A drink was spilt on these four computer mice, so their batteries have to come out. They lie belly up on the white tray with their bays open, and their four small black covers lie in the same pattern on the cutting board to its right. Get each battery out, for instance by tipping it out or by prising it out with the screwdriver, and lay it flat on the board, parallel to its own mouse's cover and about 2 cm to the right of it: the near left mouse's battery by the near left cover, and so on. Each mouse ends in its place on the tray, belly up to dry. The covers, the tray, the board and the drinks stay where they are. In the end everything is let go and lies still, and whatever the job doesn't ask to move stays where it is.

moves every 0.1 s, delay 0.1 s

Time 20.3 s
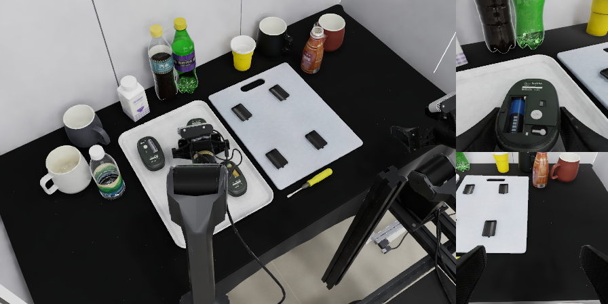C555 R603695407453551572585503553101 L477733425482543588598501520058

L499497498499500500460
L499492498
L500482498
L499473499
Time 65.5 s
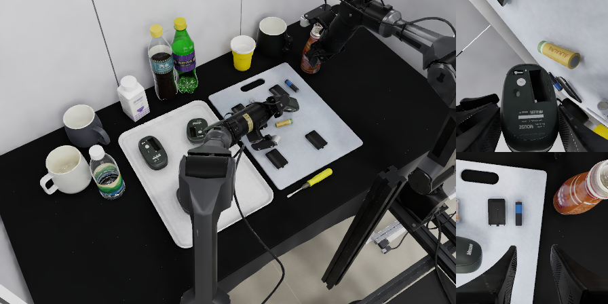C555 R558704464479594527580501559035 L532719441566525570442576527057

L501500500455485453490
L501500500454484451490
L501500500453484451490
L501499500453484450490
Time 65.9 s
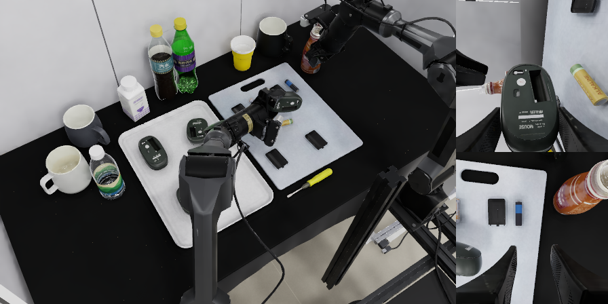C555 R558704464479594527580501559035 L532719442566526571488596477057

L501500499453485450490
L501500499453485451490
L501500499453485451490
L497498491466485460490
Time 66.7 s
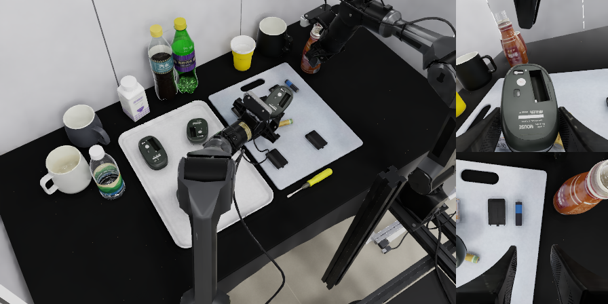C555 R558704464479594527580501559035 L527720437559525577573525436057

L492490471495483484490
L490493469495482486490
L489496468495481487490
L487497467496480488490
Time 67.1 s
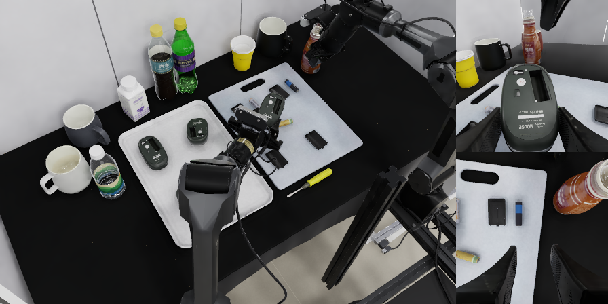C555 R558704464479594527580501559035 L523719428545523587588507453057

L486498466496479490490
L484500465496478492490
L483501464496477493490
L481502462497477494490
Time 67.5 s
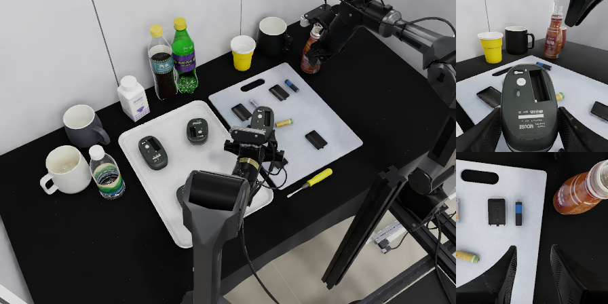C555 R558704464479594527580501559035 L518720417524526594597495477057

L480503460497477496490
L479504460496477498490
L479506460495476499490
L479509460494476500490
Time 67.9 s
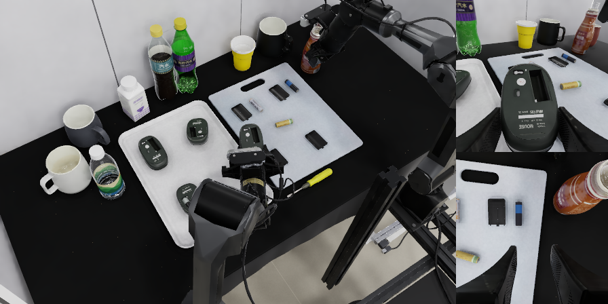C555 R558704464479594527580501559035 L512722405499531595599490504057

L479511461493477501490
L481515466492478503490
L483518471491478504490
R497503496500495499500 L488517480493482504490
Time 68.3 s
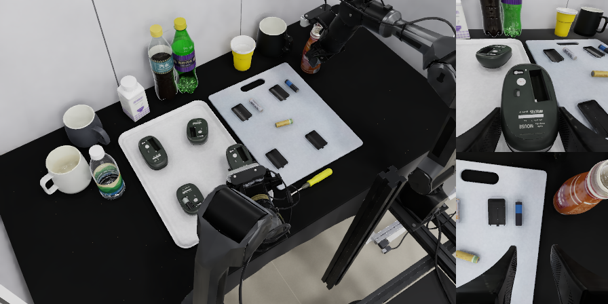C555 R558704464479594527580501559035 L506727393473539588594492532057

R495506492500490498500 L493516487494486504490
R492509487499483497500 L496514493496493504490
R488511484499479497500 L499512495496498505490
R486512482499477497500 L500507497498500504490
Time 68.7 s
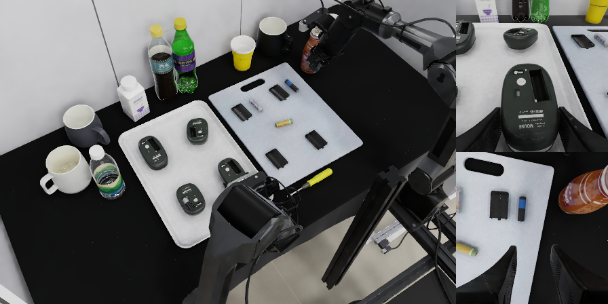C555 R557706462478595523573500568035 L502732388459545579588497547057

R485513482499476497500 L502502499500501503490
R485513482499476497500 L502500500
R485514482499476497500 L502500500
R485516482499476497500 L502500500500502501526
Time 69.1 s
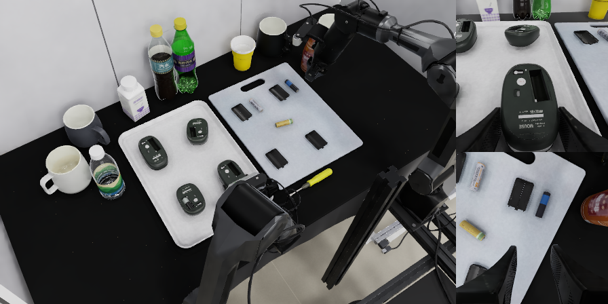C555 R554709457476596517553499585035 L502733388457545579588500548057

R485518482499476497500 L502500500500502501526
R486518482499475498500 L502500499500501501521
R485518482498475498500
R485517482499476499500 L501489500503501499500
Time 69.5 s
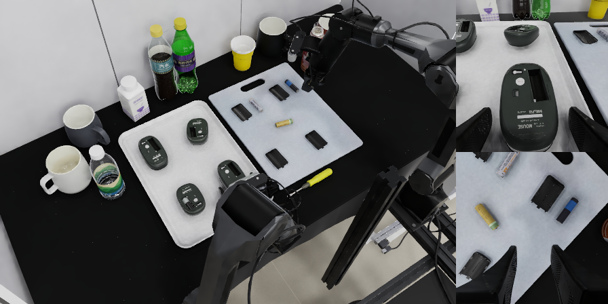C555 R550713451475596509529499596035 L503733388458545579588500547081

R485518482499476499500 L500478500505500496500
R486517483499478500500 L491468495507498494500
R486516485499479500500 L482464489507495494500
R488514487499483500500 L479469486505494495500
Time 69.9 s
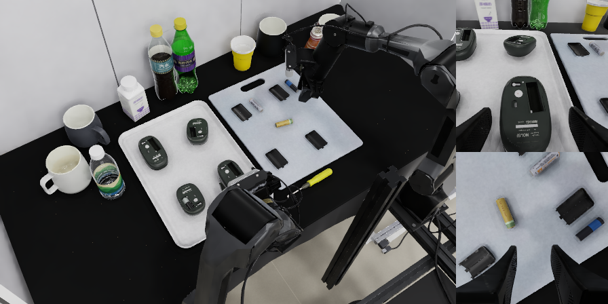C555 R547717446474597501503500600035 L503727388460542581588493547081

R489513488499484500500 L471483481501493498500
R490513488499485500500 L465495477498492501500
R490513489499485500500 L461501476496492503500
R491511491499489500500 L467501481496493503500
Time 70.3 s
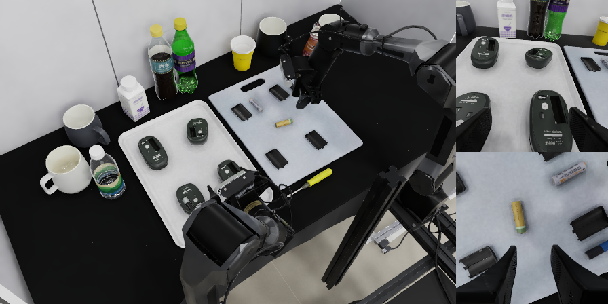C555 R544719442474596496486501599035 L494721382455541579584491553081

R492510492499490500500 L471501483496493503500
R493510492499491500500 L475502484496493503500
R494510492499492500500 L476503485497493502500
R494509493499493500500 L479502487497494502500
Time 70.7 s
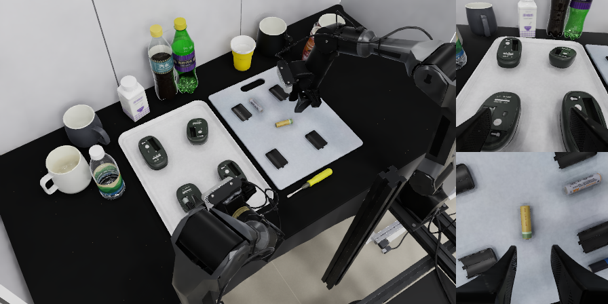C555 R543721440474596493475501597035 L486722377448543574581496559081

R494509494499494500500 L482501489498495501500
R494508495499495500500 L485501490498496501500
R495508496499496500500 L486501491498496501500
R495507496499496500500 L487501492499496501500
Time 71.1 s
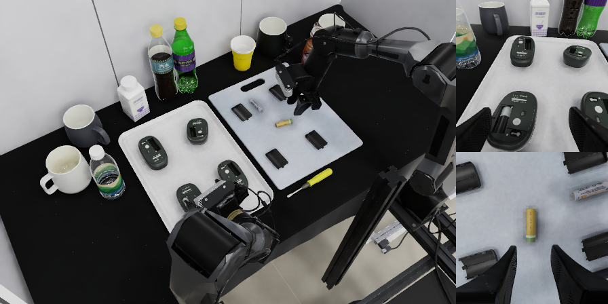C555 R542722439474596491469501595035 L482722374444544571578499562081

R495507496499496500500 L487501492499496501500
R495507495499496500500 L487501492499497501500
R496507496 L489501493499497501500
R496506497 L492500495
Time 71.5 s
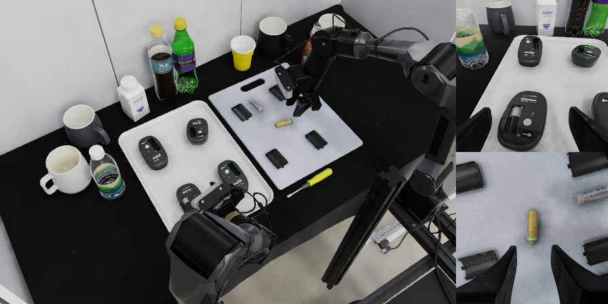C555 R541723438474596490466501594035 L479723373442544569577501564081

R497506497 L494500496
R497506498 L495500496
R497506498 L495500497
R498505498 L495500497
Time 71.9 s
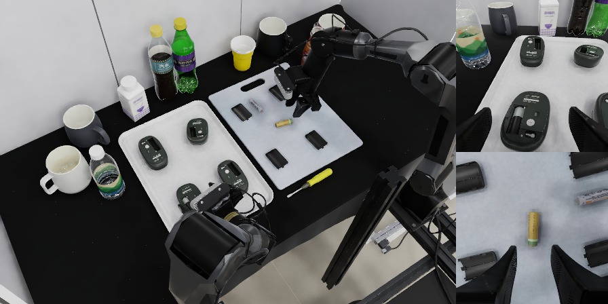C555 R541723438475596489465501594035 L479723372441543568576501565081

R498503499 L496500497
L498500498
hold
hold
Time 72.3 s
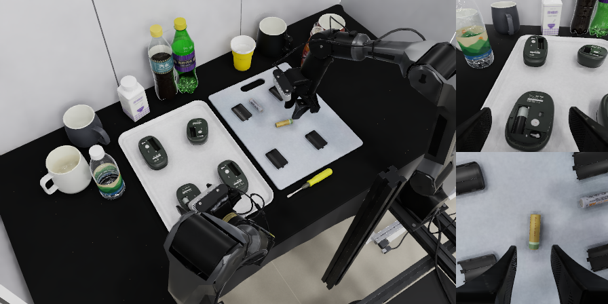C555 R540724437475596488465502594035 L478723371441544568575501566081

hold
R493508498
R486517496502501500500
R487523496502502499500 L496514503
R493523498501504498500 L494526505500499500500
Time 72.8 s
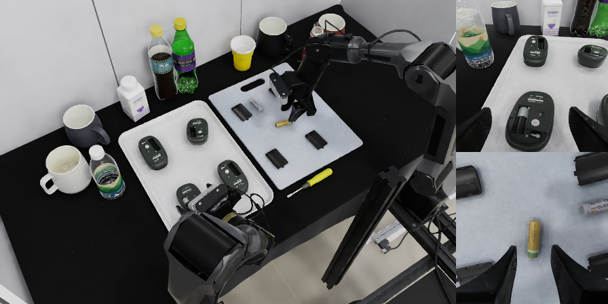C555 R538727436475596489464501593035 L477723371440544567575501566081

R499517501500503498500 L496525506
R502514502500503498500 L501523505
R502513502501503498500 L503523503
R502509501501502498487 L502518502500502498491
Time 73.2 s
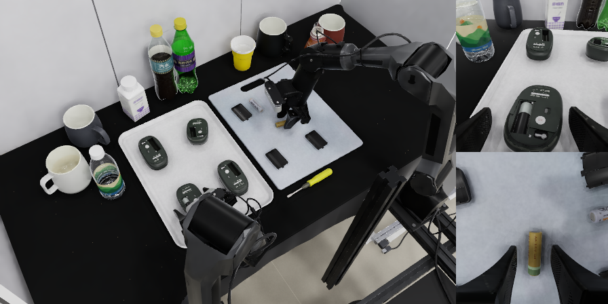C555 R536733436475596490467501594035 L475730372439543566574502567081

R502505501501501498487 L502510502500501499491
R503502501500501499493 L502504502500501499494
R503501501 L502503501
R503501502 L502503501
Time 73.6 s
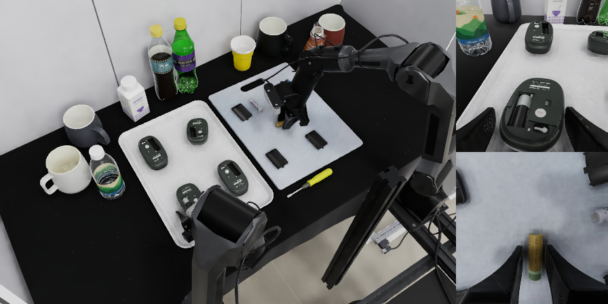C555 R536735435476597490468502595023 L475733372440544567574501567073

R503501502 L502503501
R502501502501500499477 L502503501500501500460
R502501501500500499477 L501503501500501500460
R502501501500500499487 L501502500500500500460
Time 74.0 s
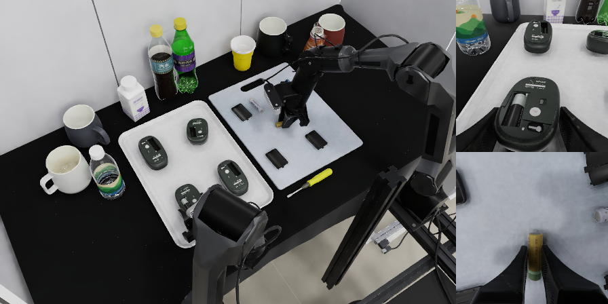C555 R536735435476597490468502595014 L476733373440543567575501566060

R501501501500500499487 L501502500499500500460
R501496500500500499487 L500496499499500500460
R501490500 L500491499
R501481500 L500481500
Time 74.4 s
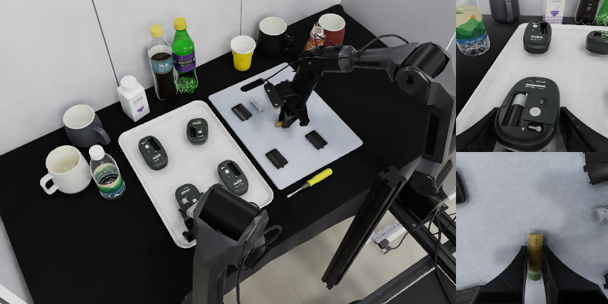C555 R536735436477597491469502595014 L476733373440544567575501566060

R499472500 L500473500
R498474500 L500478501
R498481500 L501487502
R498488500 L503493502
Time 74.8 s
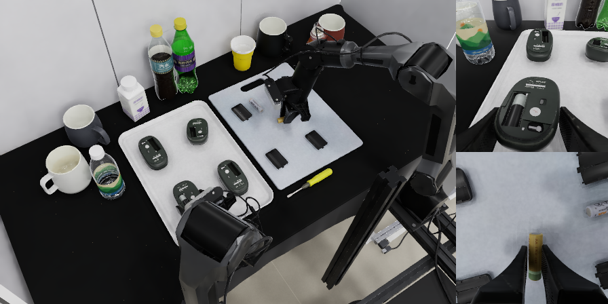C555 R537730436478597491468502595014 L475728372439544566575503566060

R498491500 L503495503
R498491500 L503495503
R497490500 L503495503
R498492500 L503496502
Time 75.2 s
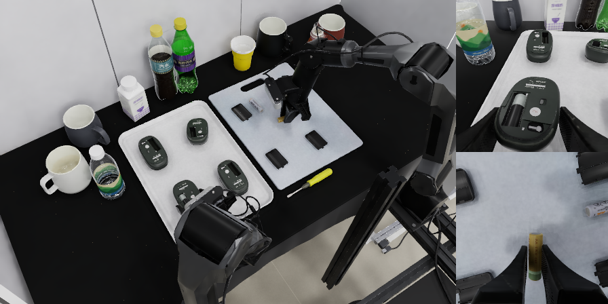C555 R537729436478597491468502595014 L475727372440544566575502566060

R498495500 L502497501
R499498500 L501498501
hold
hold
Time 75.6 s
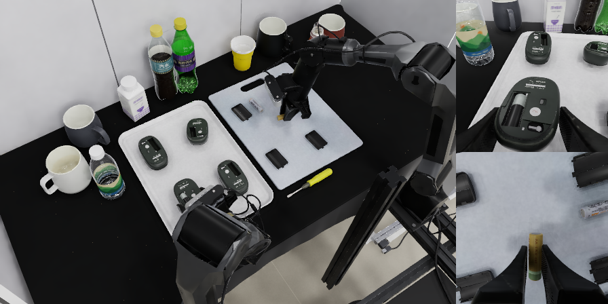C555 R537728436477597491468501595014 L476726373440544567575501567060

hold
R506499498500507500490
R512499497500514499490
R517500496501521498490
R520502496501523498490
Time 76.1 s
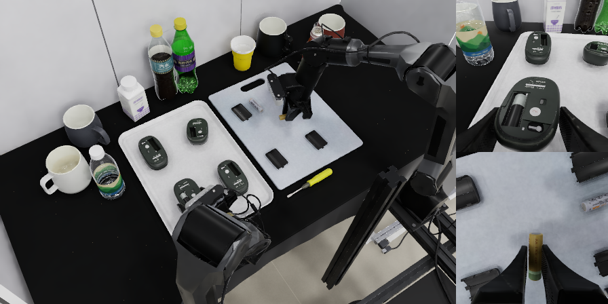C555 R539726435477597492477502597014 L476726373440544567575501567060

R521503497502524498490
R521503496502524499490
R520504496502525500490
R520504496502525500490
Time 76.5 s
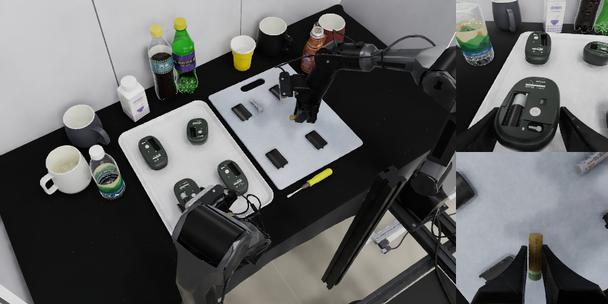C555 R546726433478598500505501600014 L476726373440544567575501567060

R520503496502525501490
R521503496502524502490
R521503496502524503490
R520503496502524503490
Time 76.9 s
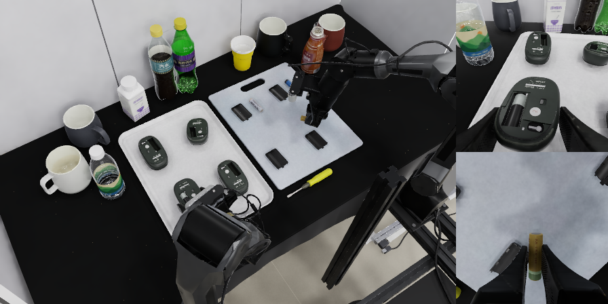C555 R553726431479597508533500594014 L476726373440544567575501567060

R520504496502524504490
R520505496503524504490
R520507496502524505490
R520508497502524505490
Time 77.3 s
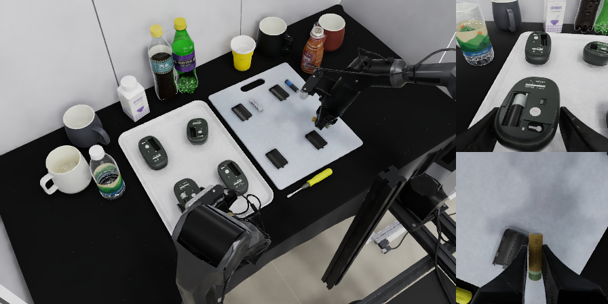C555 R560726429479596516559500581014 L476726373440544567575501567060

R516512497500522504490 L503493504505501494490
R513516498499522503490 L506487507510502489490
R508518499498516501490 L513483514513503485490
R504519500498511499490 L517484518514504483490
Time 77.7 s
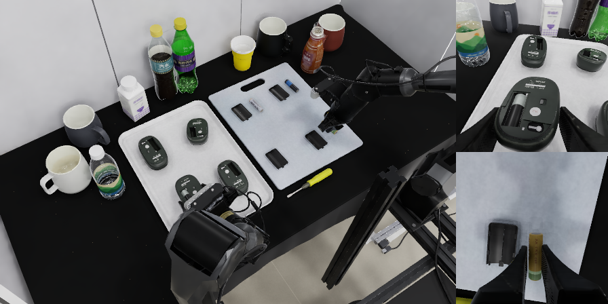C555 R566729428480596521578502562014 L477723374444544570575492565060

R501518500498505497490 L523487525513505482490
R501519499497502496490 L528490530512506481490
R502515499498500497490 L522494524508504486490
R501510499 L523497525507505486490
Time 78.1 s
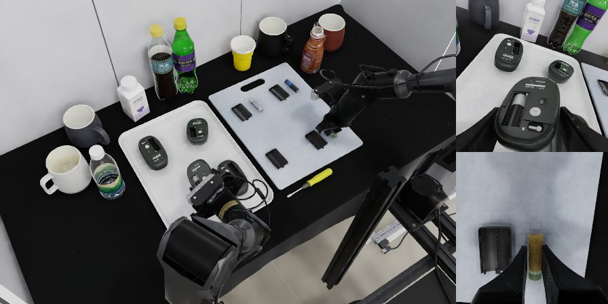C555 R566733428484597520583502556014 L484719382456542579574468559060

R501508500 L525501527506505486490
R501507499 L525502526505505487490
R501507499 L527503528504505486490
R501507499 L528503530504506486490
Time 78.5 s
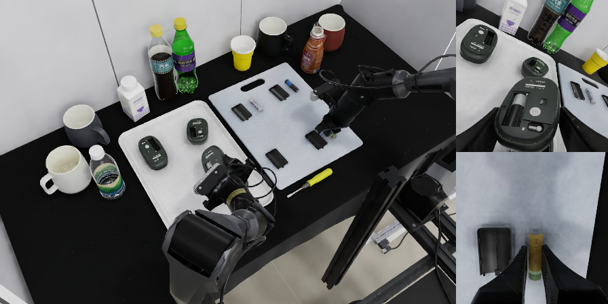C555 R566734428484597520583502556014 L492718390466542584571452552060

R501506499 L527504529503505486490
R501503500500499499515 L528504530503506486490
R501502499500499499515 L529504531502506486490
R501502499500499499511 L529504531502506486490
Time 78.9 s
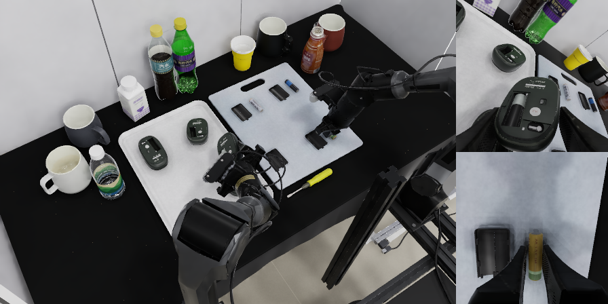C555 R566735428484597520582502557021 L501718400478542588564439546060

R500497500501500501500 L530504531501506486490
R500492500502500502500 L530505532501506486490
R499488500503500503500 L531505532501506486490
R501480501504500504500 L531506532500506486490
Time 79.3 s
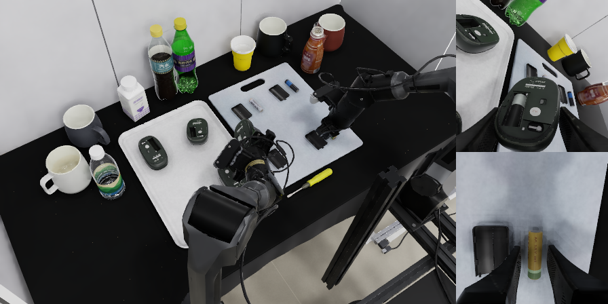C555 R567735428484597520582501557027 L511718411490542590556427540060

R503476501504499504500 L531506533500506486490
R506473501504499503500 L531506533499507486490
R505480500 L521505522499505491490
R507479502502501501509 L521506521499505492490
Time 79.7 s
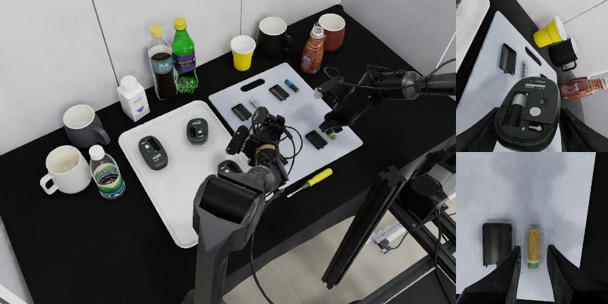C555 R567729427481595524581502558027 L521719422502542591546419536060

R510476503503501502509 L523507525499505491490
R512473504503502502500 L526507528498505490490
R509478503503501502500 L520506521498504492490
R505485502 L516507518498503494490
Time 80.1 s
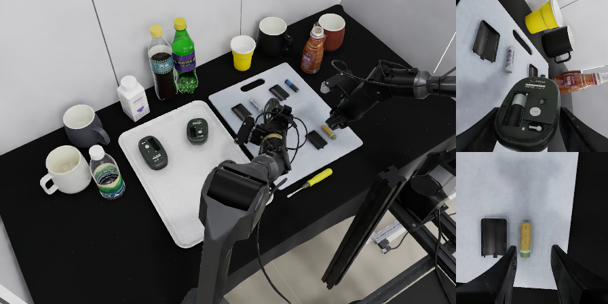C555 R570724428480594526582501558035 L529720430511541590539414534060

R501490502 L514508516498503495490
R500492502 L513508516498503495490
R500492501 L511507513499502496490
R500492501 L509506511499502497490
